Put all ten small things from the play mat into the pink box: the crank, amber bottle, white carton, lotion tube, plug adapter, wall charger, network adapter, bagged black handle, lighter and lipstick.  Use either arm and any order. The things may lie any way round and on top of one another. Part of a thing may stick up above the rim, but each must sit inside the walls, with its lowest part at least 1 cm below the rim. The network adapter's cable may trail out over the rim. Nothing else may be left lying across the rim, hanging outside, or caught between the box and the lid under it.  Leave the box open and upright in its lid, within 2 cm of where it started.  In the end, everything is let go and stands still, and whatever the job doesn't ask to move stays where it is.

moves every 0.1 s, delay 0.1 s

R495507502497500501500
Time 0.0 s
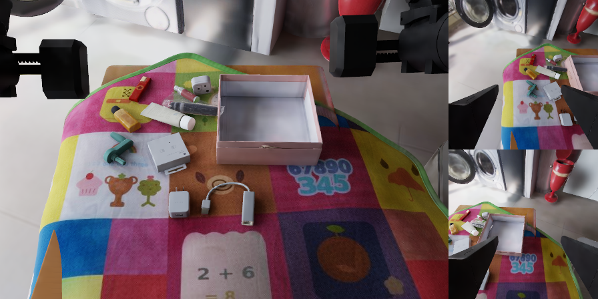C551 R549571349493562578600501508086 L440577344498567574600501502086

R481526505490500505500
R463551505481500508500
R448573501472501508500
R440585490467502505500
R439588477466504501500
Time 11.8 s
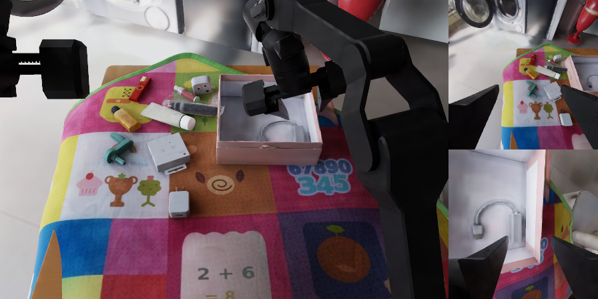C551 R537623371535593513594465499057 L440577344498567574600501502086

R500489499
R500487500
R500485500
R500485500
R500490499
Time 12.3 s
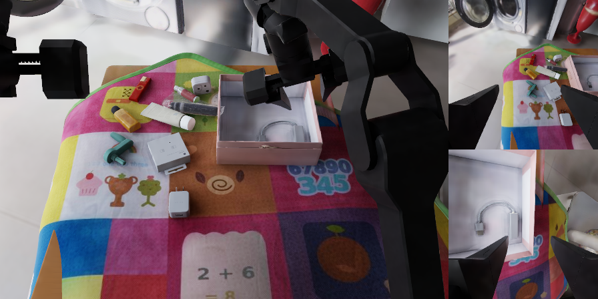C551 R537616371535593513594465499057 L440577344498567574600501502086

R500494500
R500496500
R500498500
hold
hold
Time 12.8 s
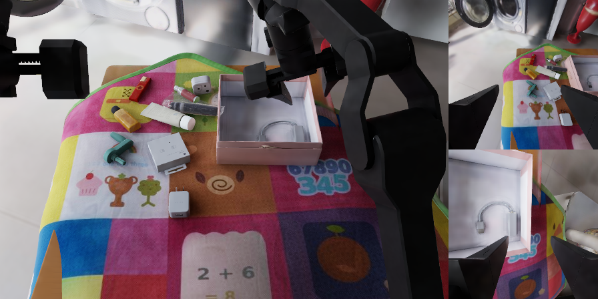C551 R537614371535593512594465499057 L440577344498567574600501502086

hold
R485505496500499503500
R445516484500498510500
R401530462498497518500
R376537437494496522500
R382536419490496521500
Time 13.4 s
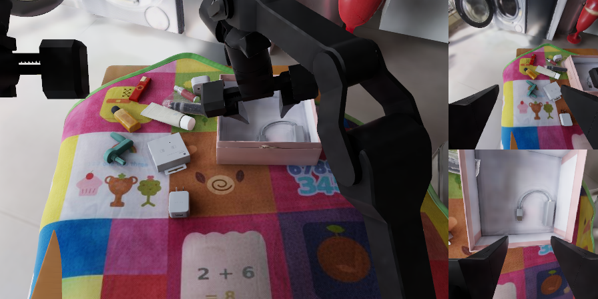C551 R504624357516598510599484504057 L440577344498567574600501502086

R407529417489497517500
R444518440491499511500
R479507474496500504500
R497501496
hold
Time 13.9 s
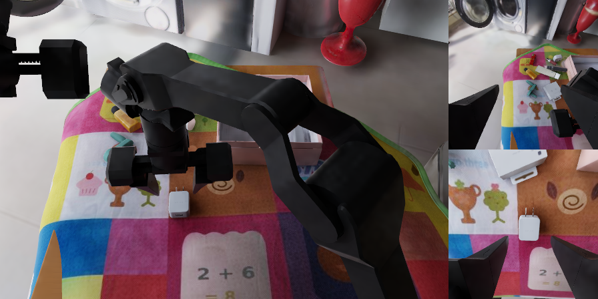C551 R479632332500600499600500507057 L440577344498567574600501502086

hold
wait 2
R500506500
R499512499
R500515500
R501515500
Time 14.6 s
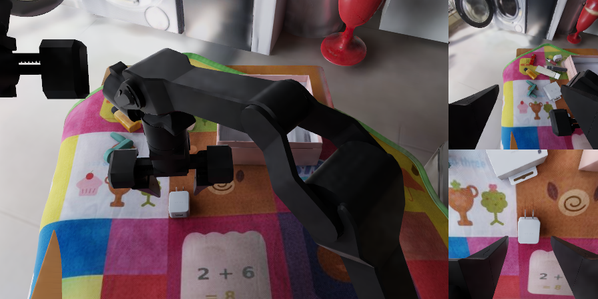C551 R479636332500600499600500507057 L440577344498567574600501502086

R500515500
R499515500
R500513501
R500510501
R500508500
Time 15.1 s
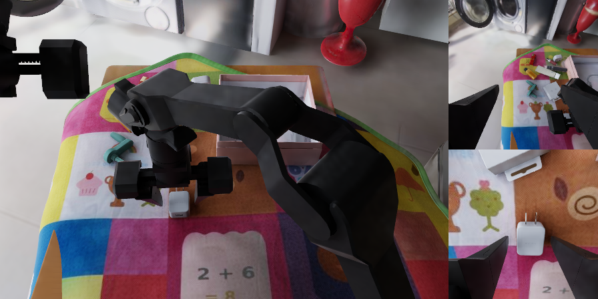C551 R479643332500600499600500507057 L440577344498567574600501502086

R500505499500500500460
R500502500500500501460
R500500501500500501460
R500500500500500500469
R500499500500500500469
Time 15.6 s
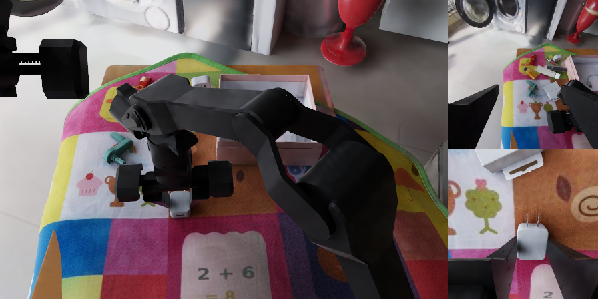C551 R479644332499600499600501507031 L440577344498567574600501502086

R499499500500500500469
R499493500
R500488500
R500485500
R500485500
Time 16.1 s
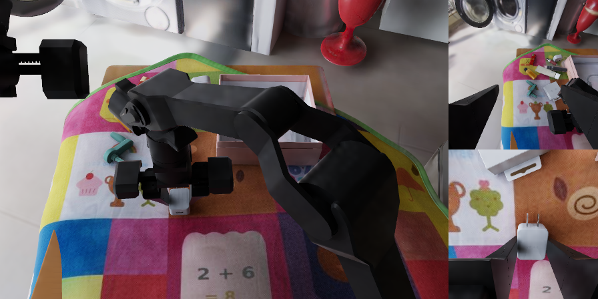C551 R479640332499600499600501507031 L440577344498567574600501502086

R500485500
R500489500
R501489500
R500487500
R500484500
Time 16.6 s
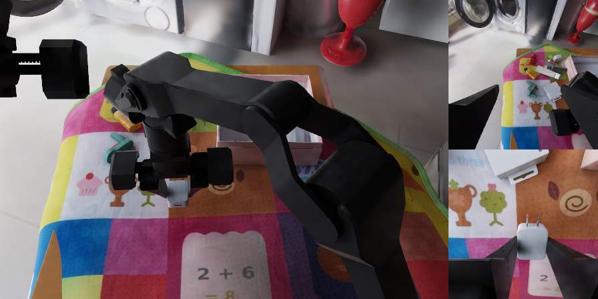C551 R479634332499600499600501507031 L440577344498567574600501502086

R500484500
R500484499
R500489500
R500494500
R500496500
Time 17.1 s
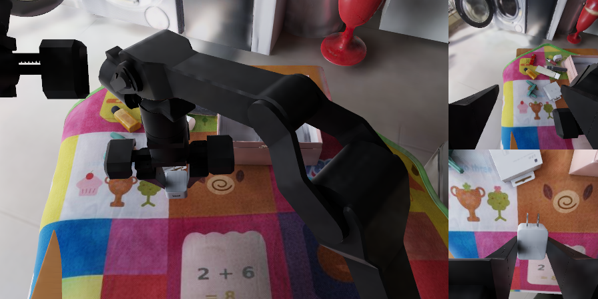C551 R479628332499600499600501507031 L440577344498567574600501502086

hold
hold
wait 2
R505498506
R519496522
R538494540500502500490
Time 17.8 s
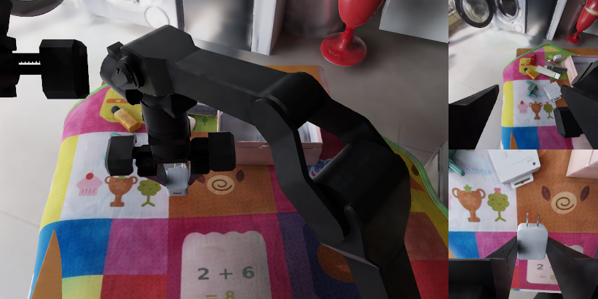C551 R482627335499600499600501507031 L440577344498567574600501502086

R558492552500503499490
R571489555501504499490
R579490551500503499490
R577491541500503500490
R565493528500502500490
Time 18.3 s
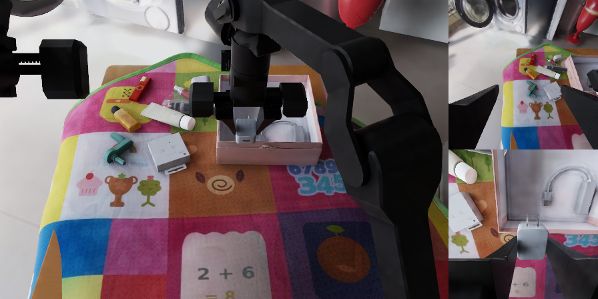C551 R516622361500600499600500501031 L440577344498567574600501502086

R541496515
R515499505
hold
hold
hold
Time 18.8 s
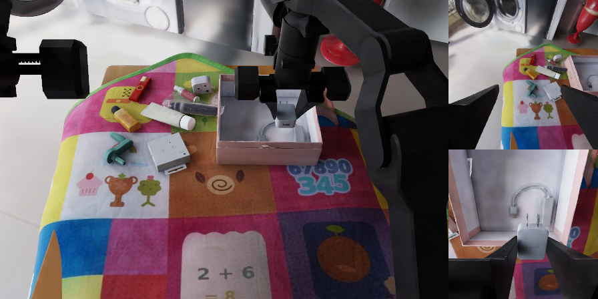C551 R526621365500600500600500500031 L440577344498567574600501502086

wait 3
R500506500
R500513500
R501515500
R500515500500501500490
R500515500
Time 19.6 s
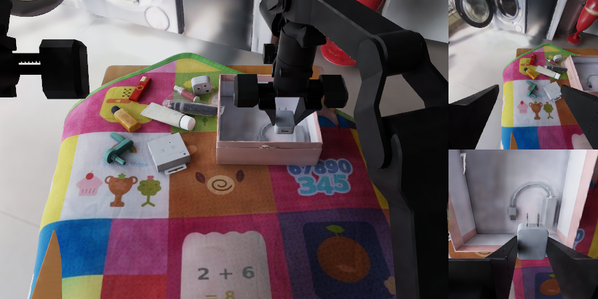C551 R526626365500600499600500500031 L440577344498567574600501502086

R500515500
R500512500
R500511500
R500513500
R500516500
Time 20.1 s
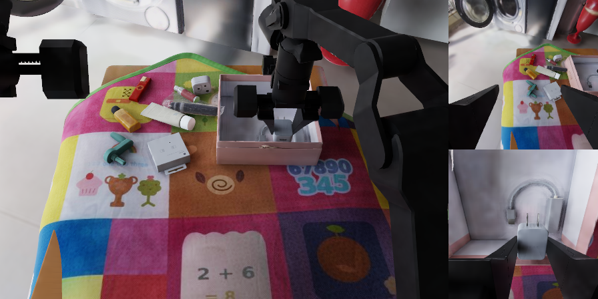C551 R526633365500600500600500499031 L440577344498567574600501502086

R500516500
R500515500
R500515500
R500512500
R500510499
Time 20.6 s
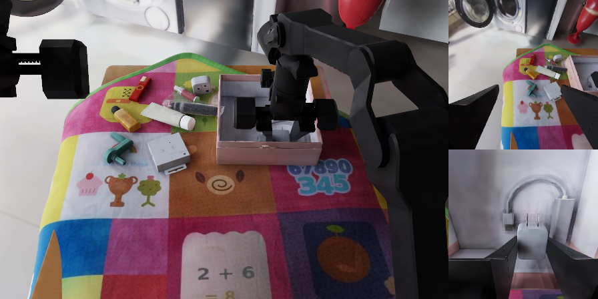C551 R526640365500600500600500499031 L440577344498567574600501502086

R500507500
R500505500500501500516
R500502499500501500516
R500500499500500500515
hold
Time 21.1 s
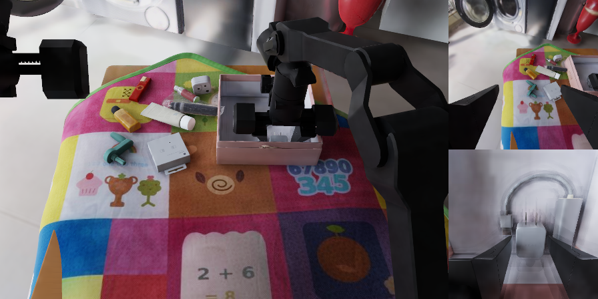C551 R526642365500600500600500498047 L440577344498567574600501502086

hold
hold
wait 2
R500495499
R501488500
R500484501
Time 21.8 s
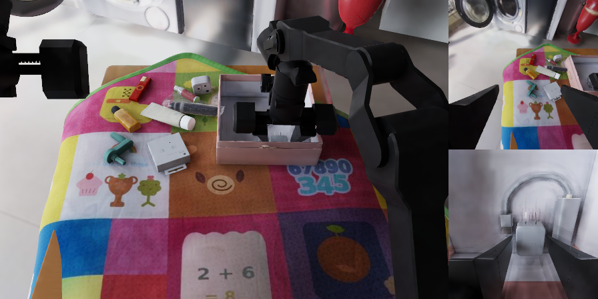C551 R526640365500600500600500498045 L440577344498567574600501502086

R500485500
R500491500
R500491500500500500540
R500488500500500500540
R500485499500500500527
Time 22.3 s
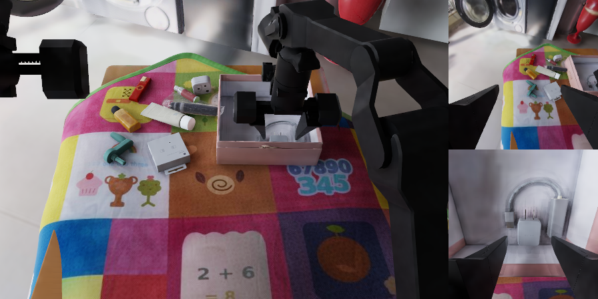C551 R526634365500600500600500498080 L440577344498567574600501502086

R500485500500500500505
R500489500
R500489500
R500488500
R500485500
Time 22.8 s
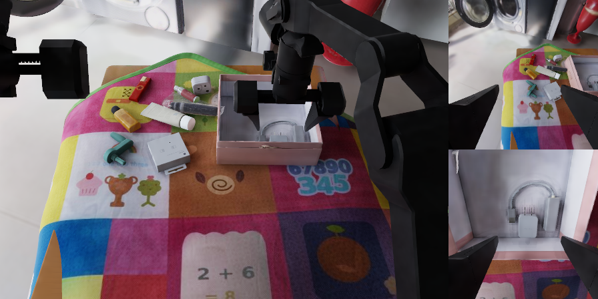C551 R526627365500600500600500498086 L440577344498567574600501502086

R500486499
R500490500
R500495500
R500496500
hold
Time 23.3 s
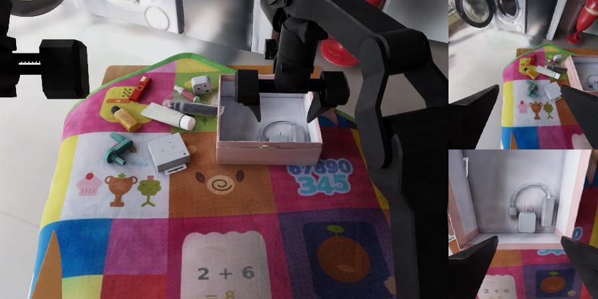C551 R526622365500600500600500498086 L440577344498567574600501502086

hold
hold
hold
R489502502502498500500
R460503505506493499500
R423506505512486499500
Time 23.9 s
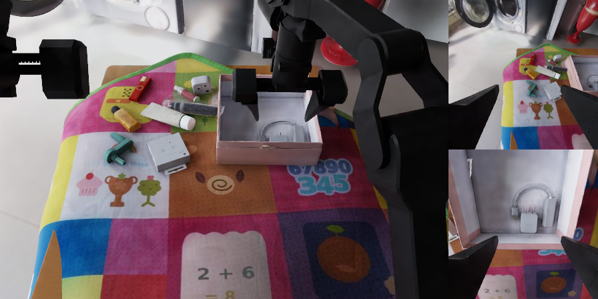C551 R520623366500600503600500503086 L440577344498567574600501502086

R397506499515483501500
R389504489516482503500
R403502482514485504500
R435501484509490503500
R474500494504496502500
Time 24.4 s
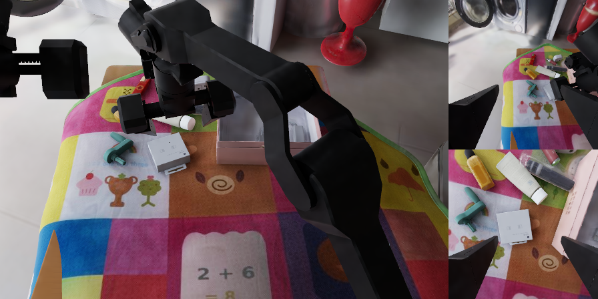C551 R473625360491597525595501530086 L440577344498567574600501502086

R497500499
hold
hold
hold
hold
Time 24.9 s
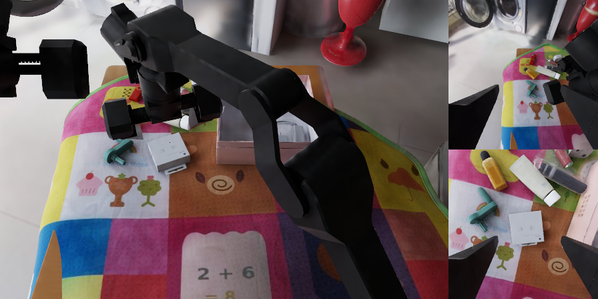C551 R472625360491596525595501530086 L440577344498567574600501502086

hold
R500506500
R499511501
R499515500
R500516500
R500516500
R500512500
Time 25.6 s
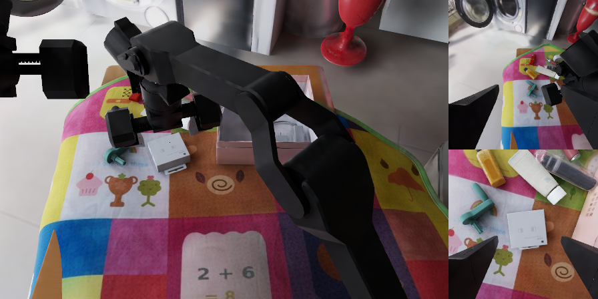C551 R472632360491596526595501530086 L440577344498567574600501502086

R500513500
R500514500
R500516500
R500516500
R500516500
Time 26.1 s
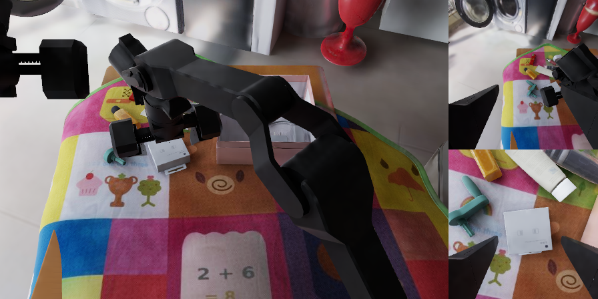C551 R472639360491596526595501530086 L440577344498567574600501502086

R500513499
R500509500
R499508500
R500505500500500499460
R500502500500500499460
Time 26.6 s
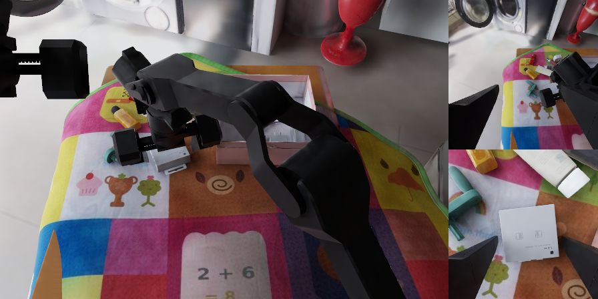C551 R472643360491596526595501530071 L440577344498567574600501502086

R500500500500500500460
R499500500500500500460
R500501500500500500460
R499500500500500500460
R500494499
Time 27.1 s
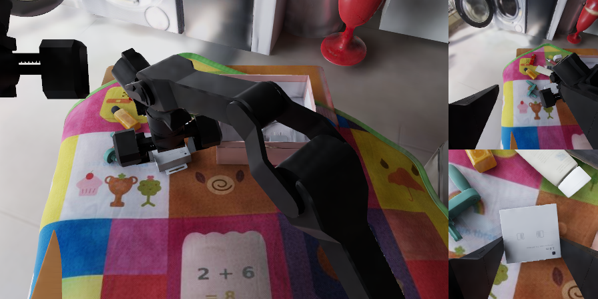C551 R472643360492596526595500530065 L440577344498567574600501502086

R500488500
R500485500
R500484500
R500485500
R500485500
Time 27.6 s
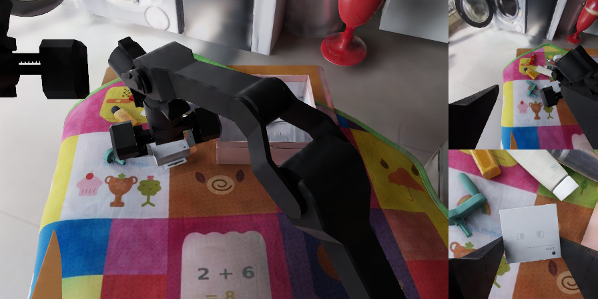C551 R472637360492596525595500530065 L440577344498567574600501502086

R500490500
R500489500
R500487500
R500485500
R500485500
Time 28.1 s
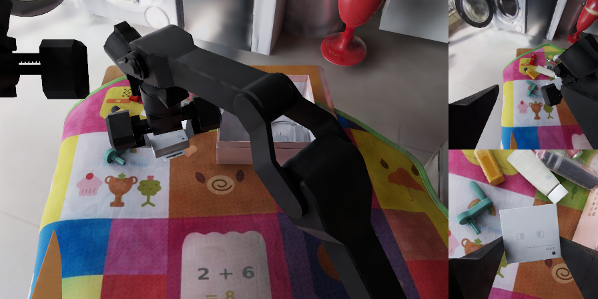C551 R472630360492596525595500530065 L440577344498567574600501502086

R500485500
R500485500
R500489500
R500494500
R501497499
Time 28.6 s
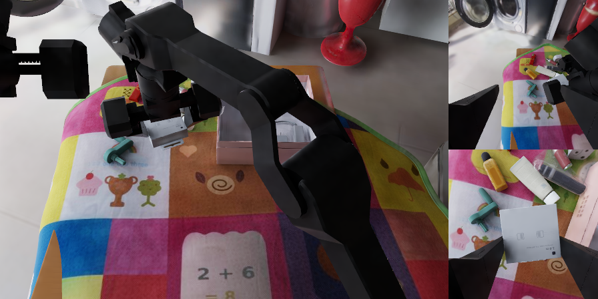C551 R472624360492596526595500530065 L440577344498567574600501502086

R500498500
hold
hold
hold
R509499509500502501490
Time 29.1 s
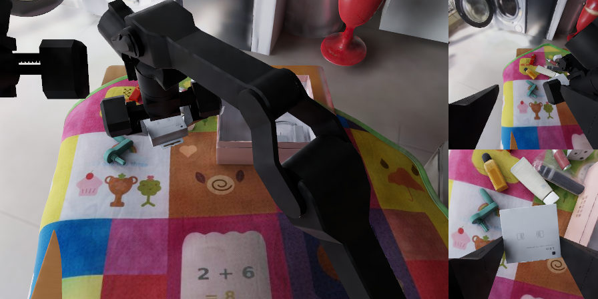C551 R472624360492596526595500530065 L440577344498567574600501502086

R533498530502507502490
R564495555504514502490
R588494567505518502490
R598492564506518502490
R590494549505515502490
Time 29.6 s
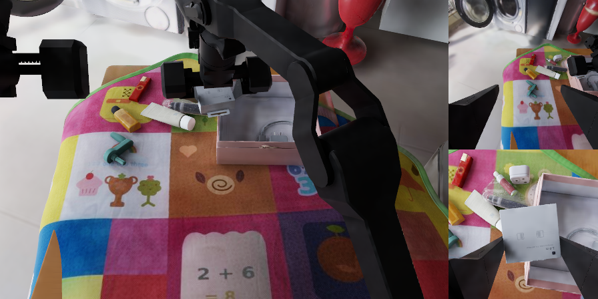C551 R504622385495594533600502507065 L440577344498567574600501502086

R559495529504510501490
R523498510502504500490
R503499502
hold
hold
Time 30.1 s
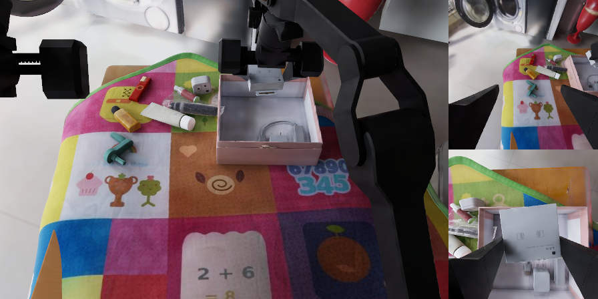C551 R519621392497593537600503499065 L440577344498567574600501502086

hold
hold
hold
R500506500499500500490
R500512499
R500516499498500499490
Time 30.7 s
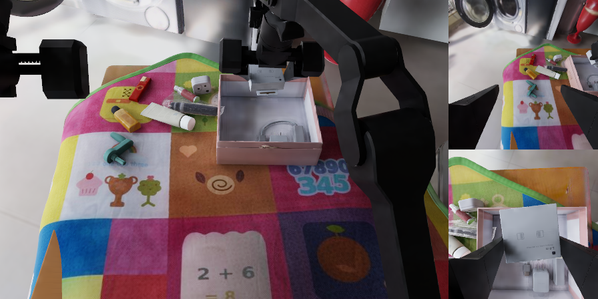C551 R519623392498593536600503499065 L440577344498567574600501502086

R500516500497500499490
R499515500
R500516500498500500490
R499516499
R499515499498500500490
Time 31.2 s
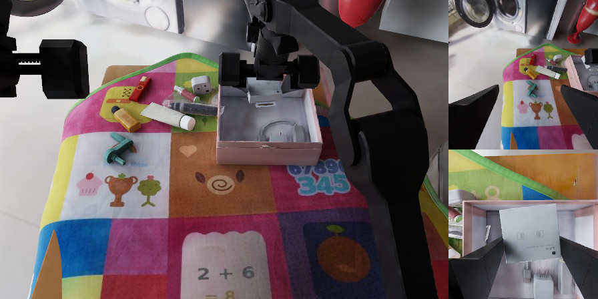C551 R519630392499594533600502499065 L440577344498567574600501502086

R499516499497500499490
R499515500
R500509500
R500509500498500500490
R500512500497500500490
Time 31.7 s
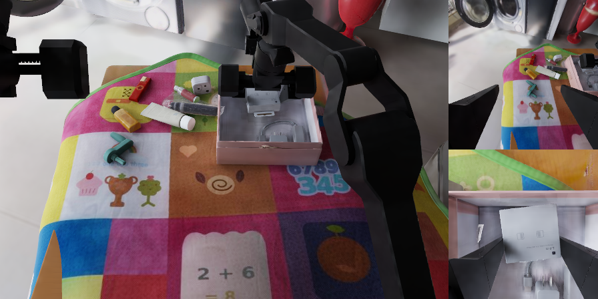C551 R519636392499595530600501499065 L440577344498567574600501502086

R500516499496500499490
R500513500
R500509500
R500505500500500500514
R500502500500499500514
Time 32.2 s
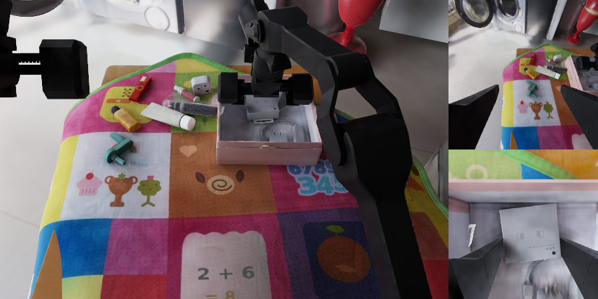C551 R519642392500596527600500499065 L440577344498567574600501502086

R500500500500500500513
hold
hold
hold
hold
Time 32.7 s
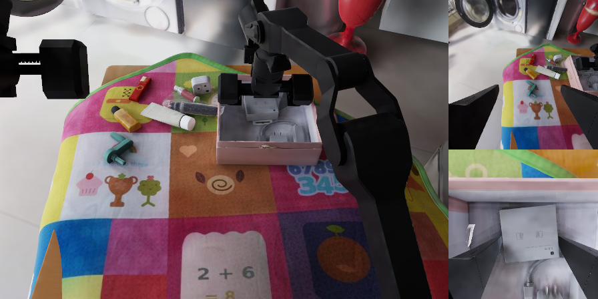C551 R519642392500596527600500499077 L440577344498567574600501502086

hold
R500494500501500501500
R500488500
R500485499502500501500
R500485499
R499486499502500500500
R500485500503500500469
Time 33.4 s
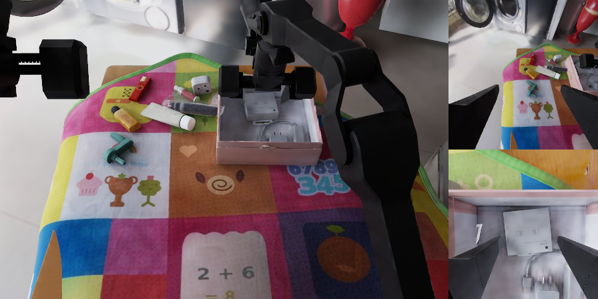C551 R519635392499596529600501499077 L440577344498567574600501502086

R500485500503500501469
R500485500502500501481
R500486500502500501500
R499486499502499500500
R500485500503500500500
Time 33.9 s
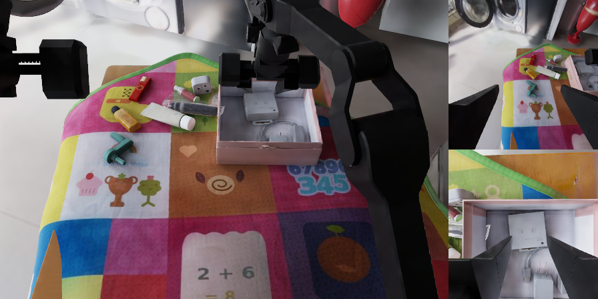C551 R519627392498594534600503499045 L440577344498567574600501502086

R500485500503500501500
R499488500
R500494499
R500496499
hold
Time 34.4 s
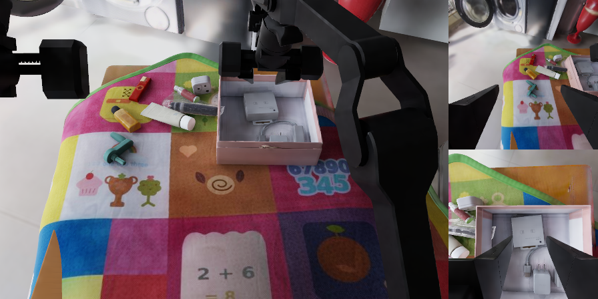C551 R519622392497593537600503499045 L440577344498567574600501502086

hold
hold
hold
R497500500500497500500
R486501500501491499500
R473504499502483498500
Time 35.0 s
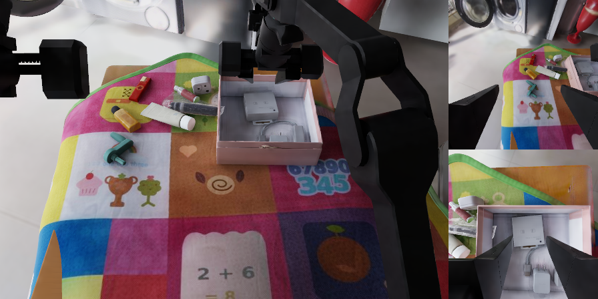C551 R517622392496593537600503504045 L440577344498567574600501502086

R459505498503474497500
R451506495504468496500
R445505493505465496500
R443505491506464497500
R444505488507464497500
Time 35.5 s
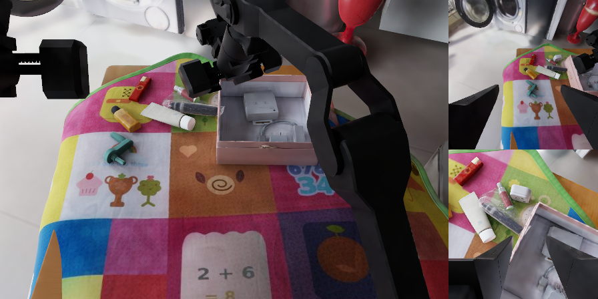C551 R493625389480591537584496555045 L440577344498567574600501502086

R448505487508467497500
R456504487507471497500
R467504489505478497500
R480502493504487499500
R492500498502495500500
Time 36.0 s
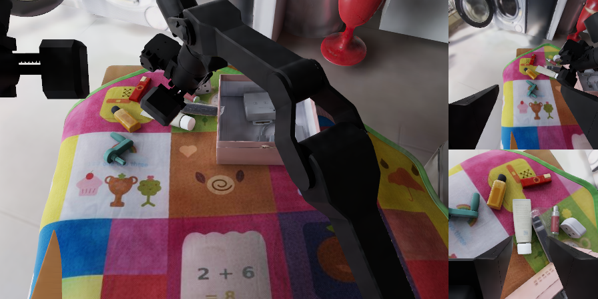C551 R473626383467588534551486585045 L440577344498567574600501502086

hold
hold
hold
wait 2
R501507501501500498500
R502513501503500497500
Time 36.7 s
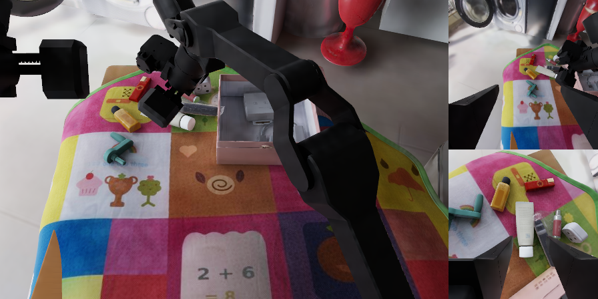C551 R473627383467588535551486585045 L440577344498567574600501502086

R502516502504500497500
R502515502504500498500
R502513502504500498500
R502513502504500498500
R502512502503500498500
